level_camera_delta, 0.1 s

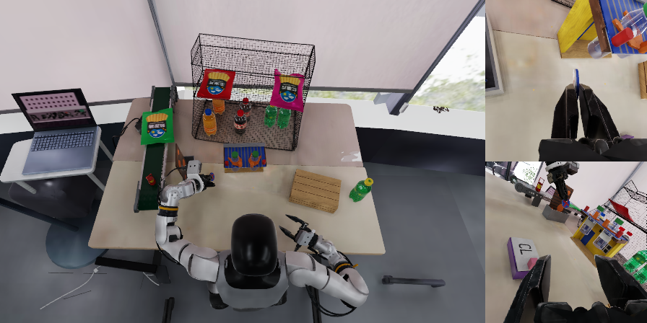R 177 1000 332, -81 8 58, 47 -51 72, 45. L -116 991 514, 41 65 64, 89 -42 -15, 3. Camera 1126, 2 86 51, 100 -2 0

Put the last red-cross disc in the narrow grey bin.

R501502499499500499501 L480501504503480510497
